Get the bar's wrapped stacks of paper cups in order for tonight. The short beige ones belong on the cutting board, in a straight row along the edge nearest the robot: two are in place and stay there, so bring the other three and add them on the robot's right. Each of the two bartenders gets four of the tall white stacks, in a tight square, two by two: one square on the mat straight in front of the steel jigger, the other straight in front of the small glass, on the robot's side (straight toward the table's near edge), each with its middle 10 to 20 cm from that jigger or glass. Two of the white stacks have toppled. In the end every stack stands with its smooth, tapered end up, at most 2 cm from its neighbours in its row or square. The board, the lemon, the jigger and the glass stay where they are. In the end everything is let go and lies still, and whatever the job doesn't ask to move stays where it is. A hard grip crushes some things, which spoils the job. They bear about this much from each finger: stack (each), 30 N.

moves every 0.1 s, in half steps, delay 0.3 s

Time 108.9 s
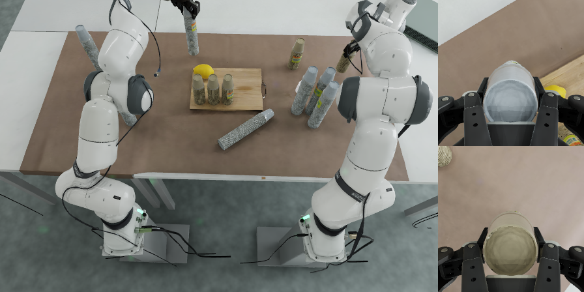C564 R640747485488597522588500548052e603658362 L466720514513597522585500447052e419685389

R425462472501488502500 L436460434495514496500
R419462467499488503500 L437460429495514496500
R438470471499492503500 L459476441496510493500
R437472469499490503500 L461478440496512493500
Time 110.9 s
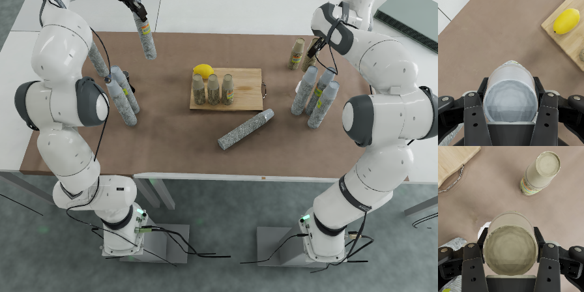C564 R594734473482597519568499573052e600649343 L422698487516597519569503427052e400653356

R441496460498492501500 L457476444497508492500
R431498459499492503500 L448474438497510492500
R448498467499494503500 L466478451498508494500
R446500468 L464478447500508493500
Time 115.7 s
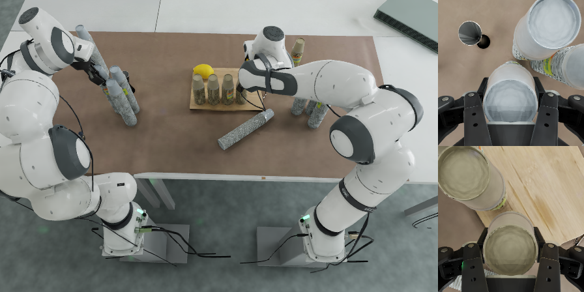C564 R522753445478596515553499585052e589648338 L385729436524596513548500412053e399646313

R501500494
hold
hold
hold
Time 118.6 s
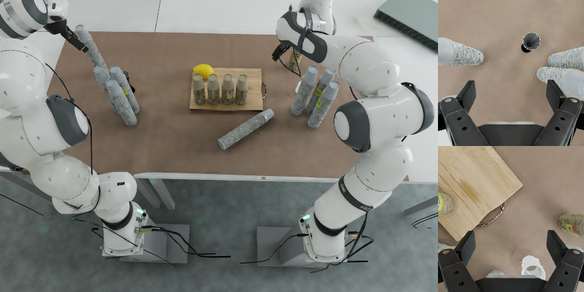C564 R561733472480596518567501574083e595649344 L368707460522595521567501426083e394646333

R583514570499506498500 L451514579494472502500
R580516565 L452514574494474502500
R572516560 L454516565492476503500
R560516552499504498500 L458514556492478503500
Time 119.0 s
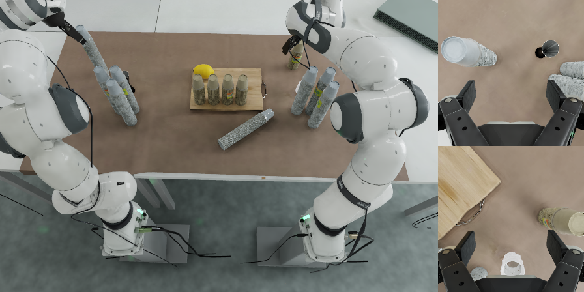C564 R573734481480596518570501572083e595652350 L363707470519595523574501433083e392648342

R551516546 L463514545492482503500
R541518538 L467512533492484503500
R537518531 L469512525492486503500
R533518529 L471510518492488503500
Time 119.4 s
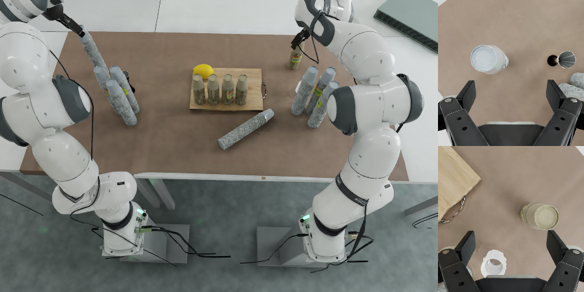C564 R582735488481596518571501570083e595655356 L359708479517596524580501440083e390651351

R531516525 L474510515492488503500
R530516524 L474512512492488503500
R530516521499502498500 L474512512492488503500
R530516521 L474514512492488503500
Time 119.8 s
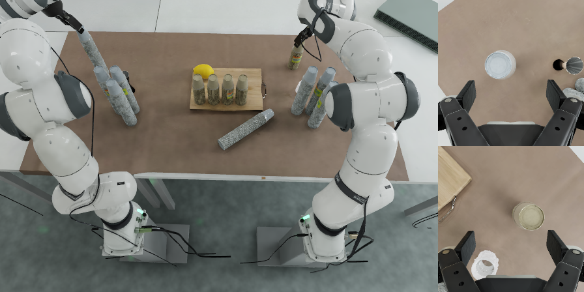C564 R586736491481596519572501570083e595657360 L357709484516596524582501443083e389653355

R528514518 L475514509492490503500
R523512514 L477512505492490503500
R519512511 L479512501492492503500
R515510509 L480512499492492503500
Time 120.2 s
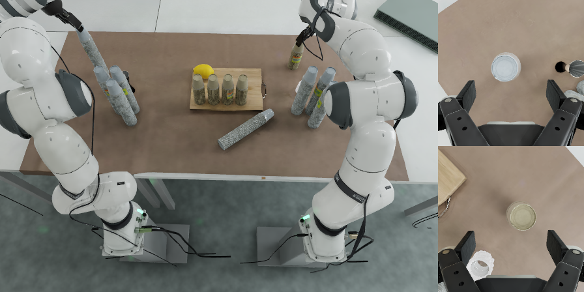C564 R588737493482597519572500569083e595658362 L356709486516596524583501444083e388654357

R515510509 L482512498494492502500
R515510509 L482512498494492502500
R514510507 L483510496495494503500
R509508506 L487508499495496503500
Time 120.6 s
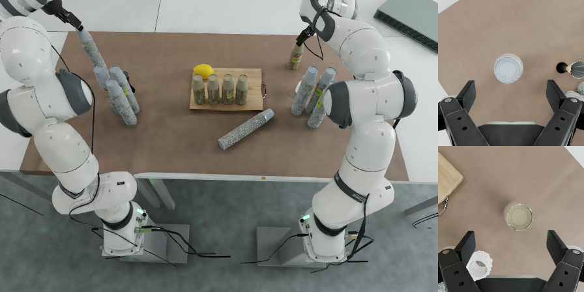C564 R589737494482597519572500569083e595659362 L355709486515596524584500445083e388655358

R502504503 L496504500
hold
R494498499
R496496498
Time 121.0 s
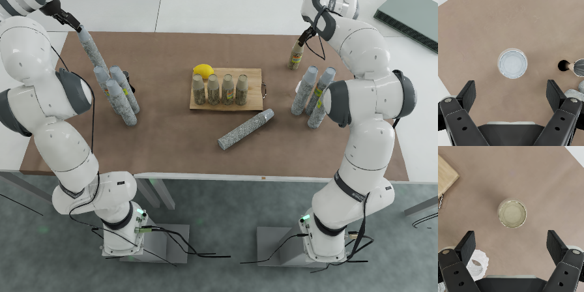C564 R591738495482597518572500569083e596660364 L353710486514596522585500448083e387655359

hold
hold
R502498496
hold
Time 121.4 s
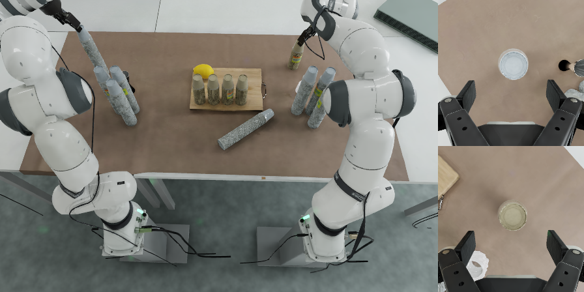C564 R590738495482597518572500569083e596660364 L353710486514597522585500448083e387656360

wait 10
R494528502
R488558508
R491558508
R490574518
R490584525
R490584528
R491580527
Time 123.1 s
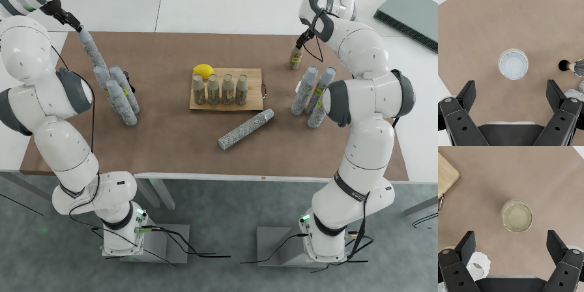C564 R589742494482597517572501569083e595660365 L353710486514597522585500448083e387656360

R494562523
R497546521
R499532517
R501524516
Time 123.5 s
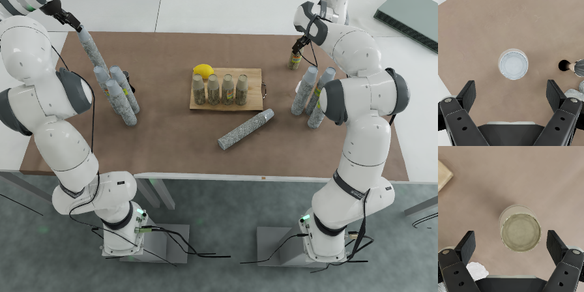C564 R587752496482597517572502569083e594663368 L353710486514597522585500448083e387656360

R501518516
R500518514
R500518514
R500518514
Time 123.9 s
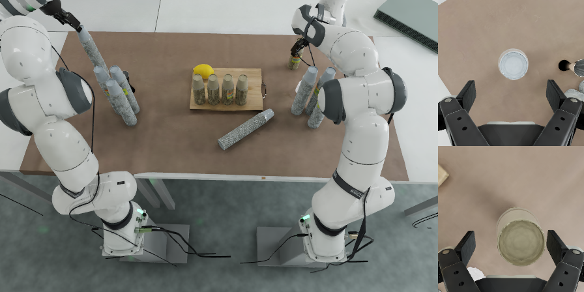C564 R587755497482597517573502569083e594664369 L353710486514597522585500448083e387656360

R500518514504500500468
R500516512504500500468
R501512509503500501468
R500506504500500500484
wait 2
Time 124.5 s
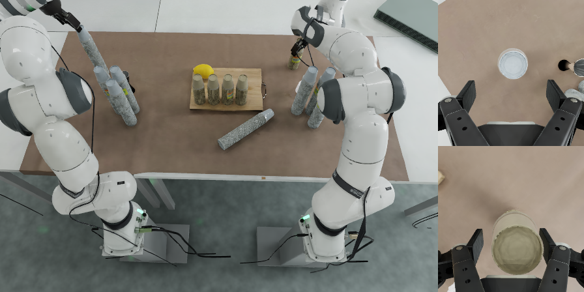C564 R587757498482597518573500569060e594665370 L353710486514597522585500448083e387656360

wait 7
R502486499
R502472499
R500446500
R501422502
R503432501
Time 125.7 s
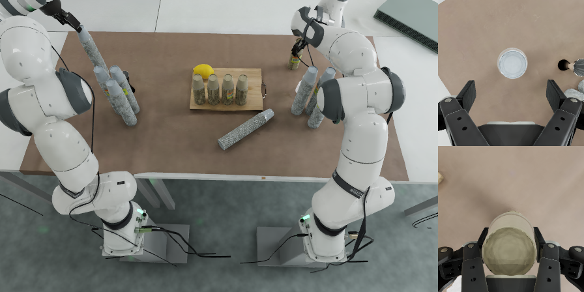C564 R587757498482597518573501569052e594665370 L353710486514597522585500448083e387655360

R504448495
R508468490
R507478488
R507482488
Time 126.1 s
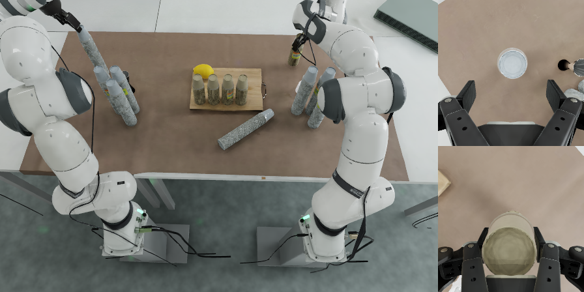C564 R586751500481596518572501570052e594665370 L353710486514597522585500448083e387655360

R507482488
R507482488
R505484490
R502490489
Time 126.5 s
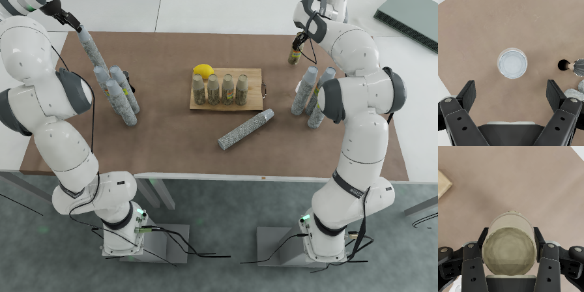C564 R586750500481596518572501570052e594665370 L353710486514597522585500448083e387655360

R500498493
R500506493
R498508494
R498508497
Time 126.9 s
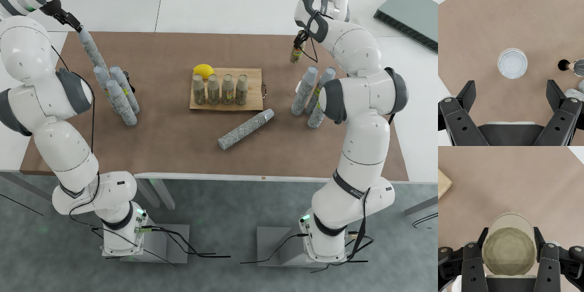C564 R587747499482597518573501569052e595664369 L353710486514597522585500448083e387655360

R497502499
hold
hold
hold
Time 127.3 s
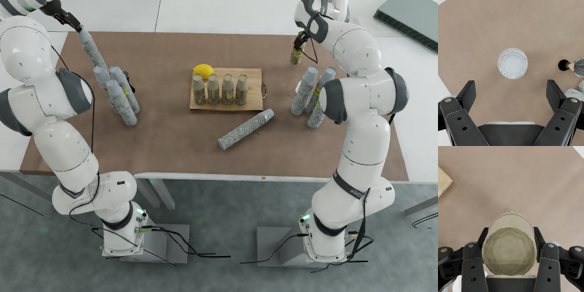C564 R587748498482597517573501569052e595664368 L353710486514597522585500448083e387655360

hold
hold
hold
hold
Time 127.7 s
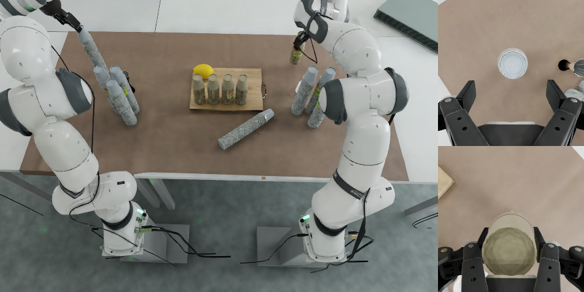C564 R587747498482597518573501569052e594663368 L353710486514597522585500448083e387655360

hold
R480498477500496500500
R459496455500492500500
R456496450501492502500
R445490438501492502500
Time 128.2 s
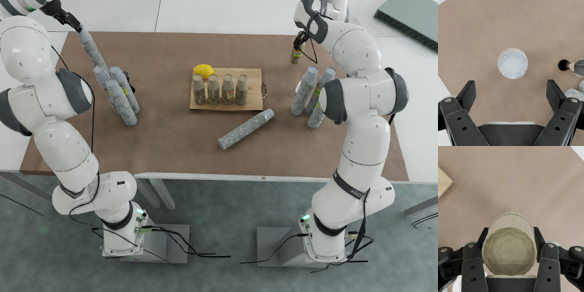C564 R587747498482597518573500569052e594663368 L353710486514597522585500448083e387655360

R443488430501490502500
R440488425501490502500
R436488422501490502500
R435488421500490500500
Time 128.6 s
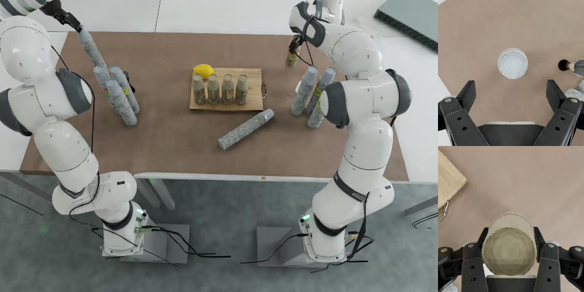C564 R580747492482597518570500571052e593660363 L353710486514597522585500448083e387655360

R434488424500490500500
R434488424501490502500
R433488426501490502500
R437488429501492502500
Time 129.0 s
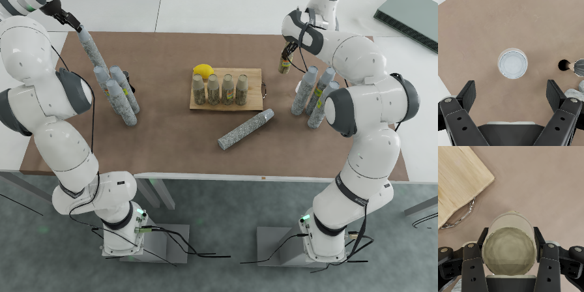C564 R570746482481597517566500575052e593654355 L353710486514597522585500448083e387655360

R436488427501492502500
R436488427501492502500
R439490428500492500500
R439492428502492499500
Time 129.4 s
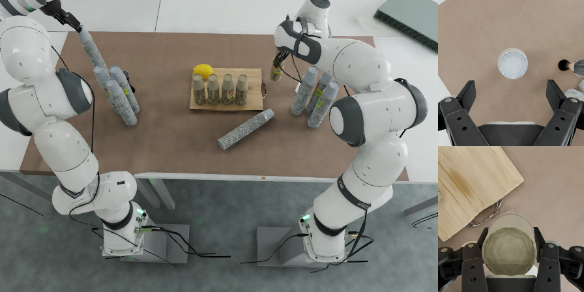C564 R560745471480597515562500579052e594651347 L353710486514597522585500448083e387655360

R439494428503492501500
R441496431503492501500
R445502433501492502500
R453504442501492502500
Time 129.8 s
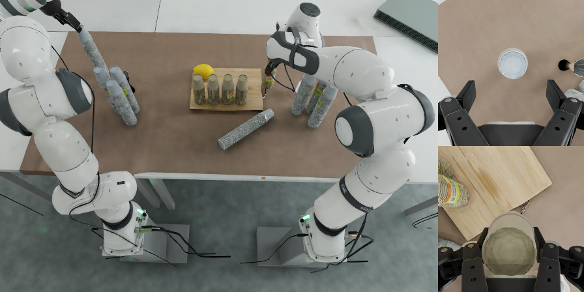C564 R550745460479597514558500582052e595648340 L353710486514597522585500448083e387655360

R460504452
R474500471
R481504481
R485508488502498499500
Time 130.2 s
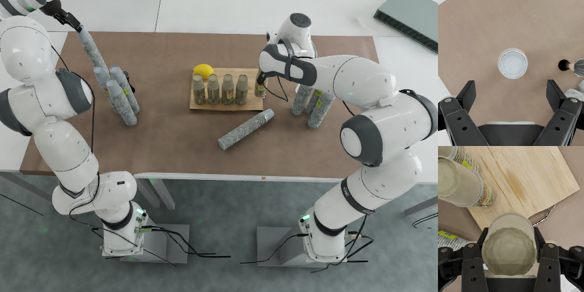C564 R542747449478597513554501584052e595647335 L353710486514597522585500448083e387655360

R486510490
R486510493
R489504498
R492504503
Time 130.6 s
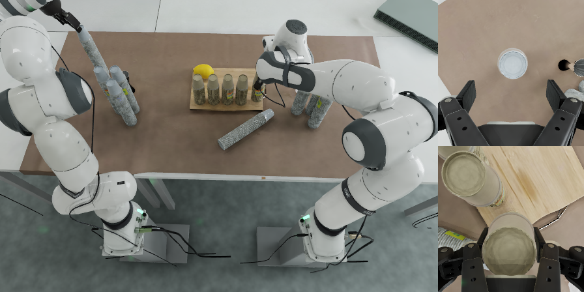C564 R539749445478597513552501585052e596646333 L353710486514597522585500448083e387655360

R494504506
R495508508
R494510509
R492508510
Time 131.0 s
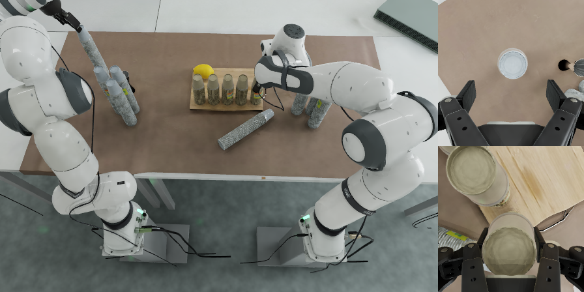C564 R538751443479597513552500586052e595646333 L353710486514597522585500448083e387655360

R490504511
R489500512
R490498514
R490496514
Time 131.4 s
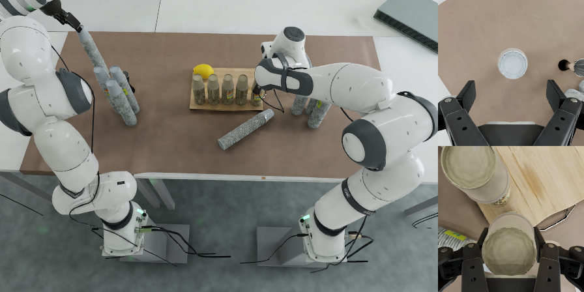C564 R538753443479597513552500585052e595646333 L353710486514597522585500448083e387655360

R491498513
R494498513
R494498513
R496500512
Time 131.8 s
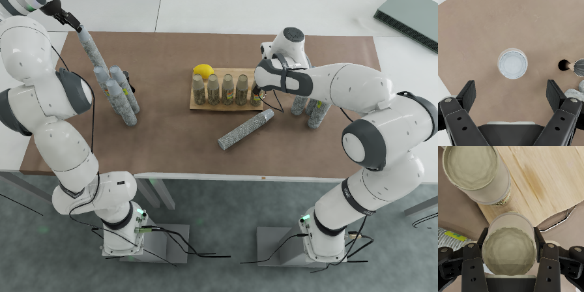C564 R538753443479597514552500585052e595646333 L353710486514597522585500448083e387655360

R498502511
R500504507
R500504504
hold
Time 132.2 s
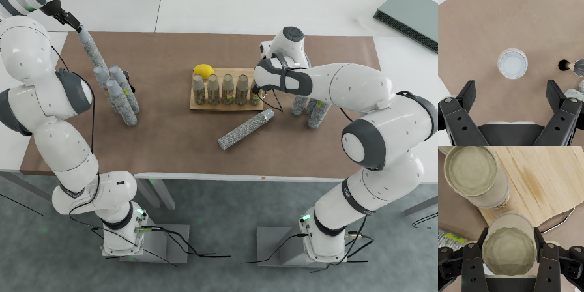C564 R537753444478597514552499585052e595646333 L353710486514597522585500448083e387655360

hold
R500496496
R500496496
R501496494
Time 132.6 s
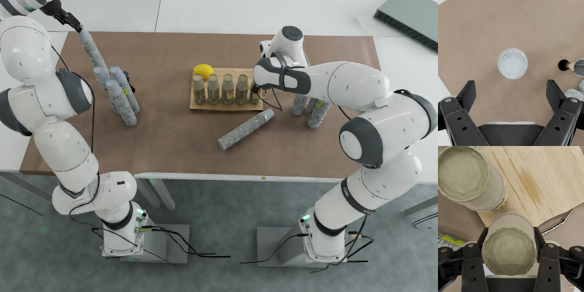C564 R537753445479597514552499585052e594647334 L353710486514597522585500448083e387655360

R501498494
R500498496
R500498496
R500496496
R500496496
